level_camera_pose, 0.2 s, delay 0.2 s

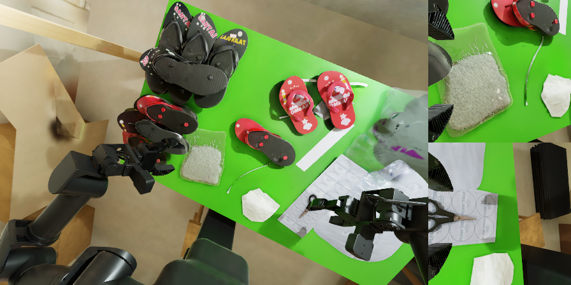R 248 693 -411, -35 74 -57, -86 -1 52, 72. L -263 659 -224, 51 83 -20, -46 7 -88, 88. Camera 781, -19 95 -24, 98 20 0
R562673147465574443414499552072 L434665194551583480454507412088

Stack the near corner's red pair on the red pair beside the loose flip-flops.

R562673147465574443414499552073 L418666192551584483455509411087
